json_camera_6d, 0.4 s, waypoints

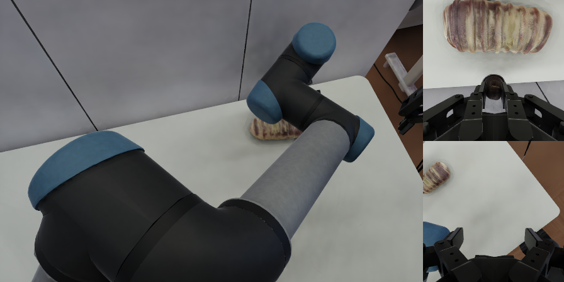R 359 -1 564, -2 45 89, 87 44 -20, 85. L 175 -129 906, -4 17 98, -99 15 -7, 20. Camera 840, 0 -43 -90
{"right": {"position": [0.359, -0.001, 0.564], "rotation": [0.484, -0.776, 0.404, 0.875, 0.439, -0.205], "gripper": 0.085}, "left": {"position": [0.175, -0.129, 0.906], "rotation": [0.158, 0.974, -0.164, -0.987, 0.149, -0.067], "gripper": 0.020}}

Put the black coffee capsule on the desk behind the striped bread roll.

{"right": {"position": [0.359, -0.001, 0.564], "rotation": [0.484, -0.776, 0.404, 0.875, 0.439, -0.205], "gripper": 0.085}, "left": {"position": [0.180, -0.128, 0.909], "rotation": [0.158, 0.973, -0.166, -0.987, 0.148, -0.070], "gripper": 0.000}}
